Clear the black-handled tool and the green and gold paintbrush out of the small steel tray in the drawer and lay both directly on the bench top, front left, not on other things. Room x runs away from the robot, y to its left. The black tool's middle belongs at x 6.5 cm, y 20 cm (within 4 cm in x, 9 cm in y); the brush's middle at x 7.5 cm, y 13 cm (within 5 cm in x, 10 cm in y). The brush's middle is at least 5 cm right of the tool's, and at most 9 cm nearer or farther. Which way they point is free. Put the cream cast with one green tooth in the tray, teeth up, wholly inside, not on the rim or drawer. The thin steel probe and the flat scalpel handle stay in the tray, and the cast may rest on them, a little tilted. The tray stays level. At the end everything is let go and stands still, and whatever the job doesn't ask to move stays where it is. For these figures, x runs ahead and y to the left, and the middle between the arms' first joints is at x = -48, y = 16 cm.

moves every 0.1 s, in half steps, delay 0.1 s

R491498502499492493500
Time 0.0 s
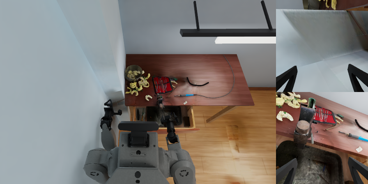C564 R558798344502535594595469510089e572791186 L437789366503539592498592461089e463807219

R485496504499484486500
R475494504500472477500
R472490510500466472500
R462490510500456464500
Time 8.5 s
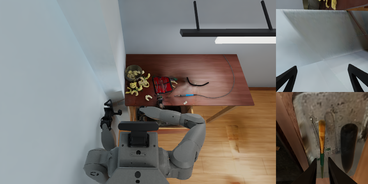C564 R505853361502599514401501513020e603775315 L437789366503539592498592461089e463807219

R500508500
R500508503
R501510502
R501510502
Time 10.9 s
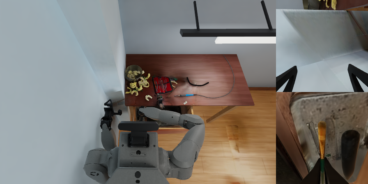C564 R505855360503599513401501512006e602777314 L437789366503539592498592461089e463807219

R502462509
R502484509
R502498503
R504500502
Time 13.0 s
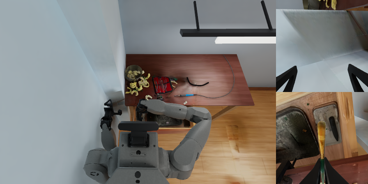C564 R505808357503600506405501530006e608759325 L437789366503539592498592461089e463807219

R490496577500518500495e477464539
R491504569500516500495e479458537
R492494583503516500495
R490484594506518501495
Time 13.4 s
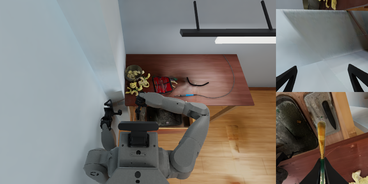C564 R504808371505600505409502541006e603754331 L437789366503539592498592461089e463807219

R489502580501516502495
R489518560500512503495e474476528
R489520547501508502495e479472525
R496508534
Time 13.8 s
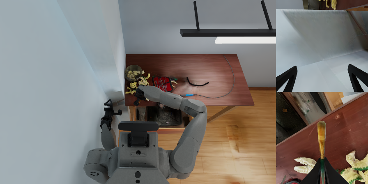C564 R503811385504600505414501550006e599751335 L437789366503539592498592461089e463807219

R492502529
R492512519
R495520509e492490509
R495518507e495488509
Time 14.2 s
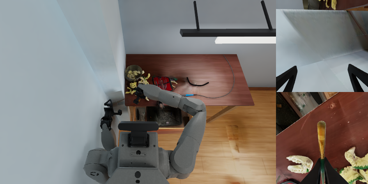C564 R503812390504600507415500552006e597749337 L437789366503539592498592461089e463807219

R497516502
R493504511
R493504508
R494510505
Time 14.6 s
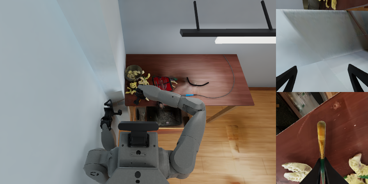C564 R503817390505600506415501552006e596748338 L437789366503539592498592461089e463807219

R494510502
R494506502500500500521
R494502499498500501521
R494500499498500501517
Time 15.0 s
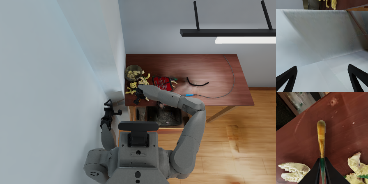C564 R503817391505600507415501552017e596749338 L437789366503539592498592461089e463807219

R494502499
R494502499
R496500498
hold
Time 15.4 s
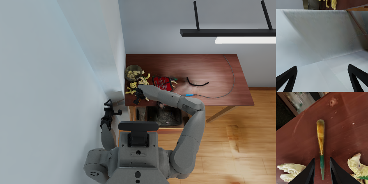C564 R503818391505600506415501552026e596749338 L437789366503539592498592461089e463807219

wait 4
R499478493500500500505
R497454487500500500505
R498436466502494503508
R502430455506488508505
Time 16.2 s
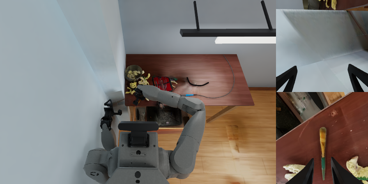C564 R501814387504600505414501551031e597748338 L437789366503539592498592461089e463807219

R511454440506480513500
R515482432504476515500
R515496445503482510500e550492470
R513506439502482509500
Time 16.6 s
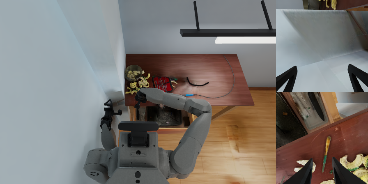C564 R501805376494599509408491539034e606745334 L437789366503539592498592461089e463807219

R509504434503478513500
R507500438503480513500
R514508438504480512500
R512512437506474513500
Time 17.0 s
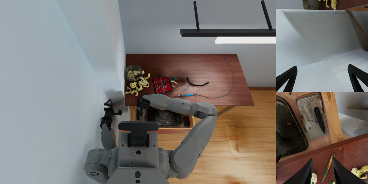C564 R502805364484598509405482525034e614746327 L437789366503539592498592461089e463807219

R511512446500480510500e535522457
R511530453500484510500e528532455
R505548455504482512500
R503542459502484509500
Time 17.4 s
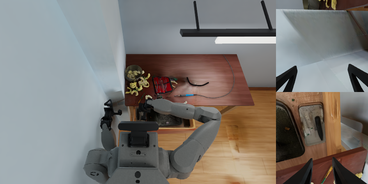C564 R502809355474596509404473510034e620749320 L437789366503539592498592461089e463807219

R509554475498490504500
R500562497502490506500
R501574504502490506500e496544472
R499582498500492503500e490552472
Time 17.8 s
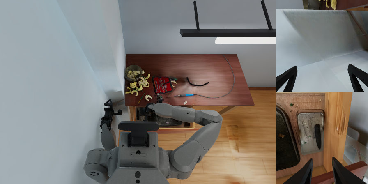C564 R502819351468594508405468500034e622753315 L437789366503539592498592461089e463807219

R493590491497494502500
R485582497500494503500
R489548499
R490538503e484532490
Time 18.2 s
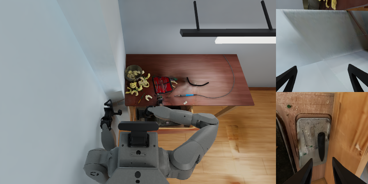C564 R501835350466594505406466496034e620762311 L437789366503539592498592461089e463807219

R488538504e482536486
R487548500
R487544490
R489532496
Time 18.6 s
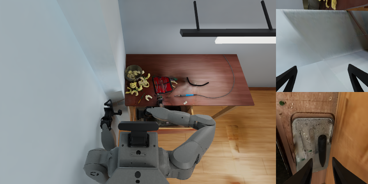C564 R499842351466594506406466496034e617767310 L437789366503539592498592461089e463807219

R494518502
R495516504
R495514504e493516491
R496518501e491518489
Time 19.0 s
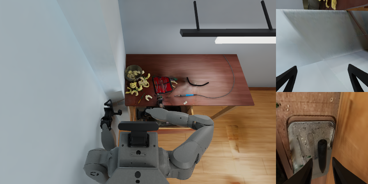C564 R498845351466594506406466496034e615769310 L437789366503539592498592461089e463807219

R495518497
R497518500
R497514502
R497508502
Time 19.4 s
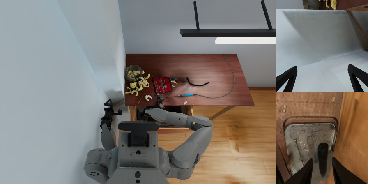C564 R497848351466594506406466496034e614771309 L437789366503539592498592461089e463807219

R497504500
hold
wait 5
R500506503
R498512504500502503500
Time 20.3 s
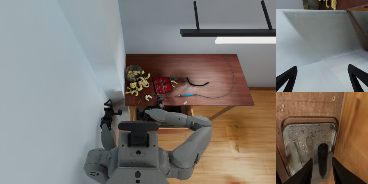C564 R496849351466594506406466496034e613772309 L437789366503539592498592461089e463807219

R495514504
R496514501
R493514501
R493512501
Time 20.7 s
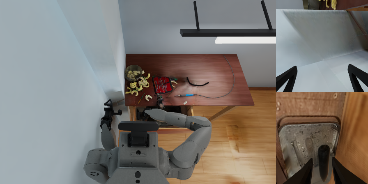C564 R496852352465594506406465496034e612773309 L437789366503539592498592461089e463807219

R494512499
R496512498
R496510498
R496510498
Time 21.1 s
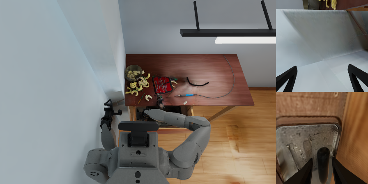C564 R495854352465594506406465496034e611774309 L437789366503539592498592461089e463807219

R497508500
R497510500e495512491
R499512498e494514489
R500500500
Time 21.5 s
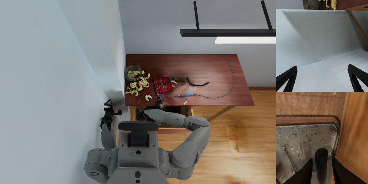C564 R494854353464593507407464496034e610775309 L437789366503539592498592461089e463807219

R500500500500500500500
hold
hold
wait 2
R502500499500500500466
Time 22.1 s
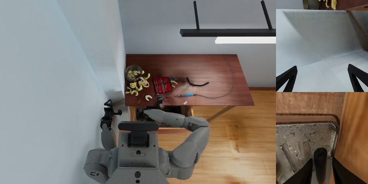C564 R493854353464593507407464496034e610776308 L437789366503539592498592461089e463807219

R502500499500500500466
R501500502500500500480
R501500502500500500481
R501498502500500500481
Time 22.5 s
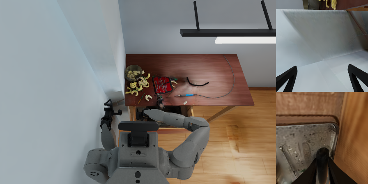C564 R493855353464593507407464496020e610776308 L437789366503539592498592461089e463807219

R500500500500500500481
R503486500
R507474499
R512462498
R512450503
R507462509
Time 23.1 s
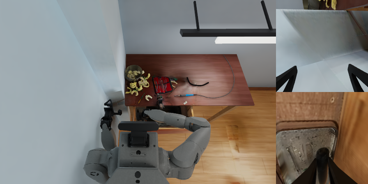C564 R495852350465593505406465496020e611775308 L437789366503539592498592461089e463807219

R503478510
R500494503
hold
hold
